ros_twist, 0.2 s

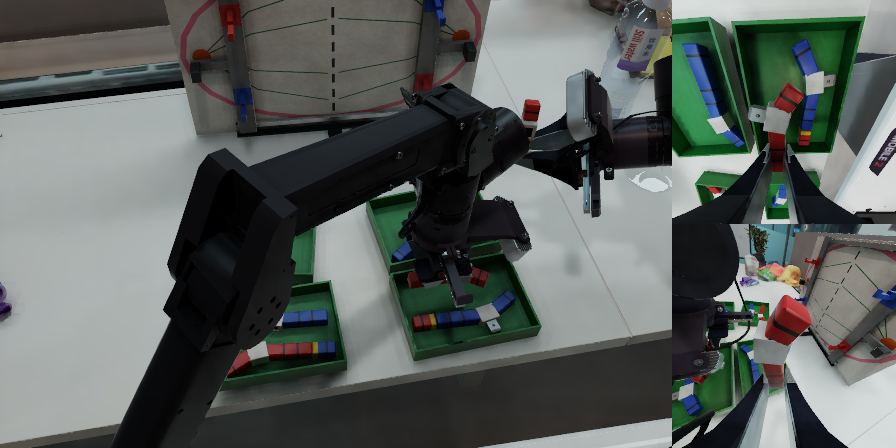R 357 -188 149, 34 89 -32, 94 -28 20, 16. L 257 -60 61, 0 0 -100, -100 -4 0, 16. Camera -148 109 715, 60 -8 -79, -14 -99 0

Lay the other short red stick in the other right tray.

right_twist: {linear: {x: -0.001, y: 0.001, z: 0.003}, angular: {x: 0.00, y: 0.00, z: 0.00}}
right_gripper: {position: 0.000}
left_twist: {linear: {x: 0.002, y: -0.012, z: -0.101}, angular: {x: 0.03, y: 0.00, z: -0.03}}
left_gripper: {position: 0.000}
